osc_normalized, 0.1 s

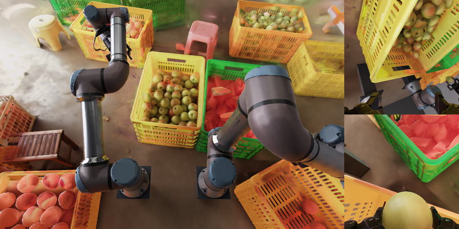R 94 -603 411, 7 30 -95, 69 -70 -17, 72. L 627 286 498, -67 -55 -49, 36 -82 44, 87. Camera -187 24 1305, 51 -1 -86, 0 -100 2

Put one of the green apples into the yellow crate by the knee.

[-0.021, 0.001, 0.001, 0.000, 0.001, -0.015, 0.27, 0.000, 0.000, 0.000, 0.000, 0.000, 0.000, -1.00]
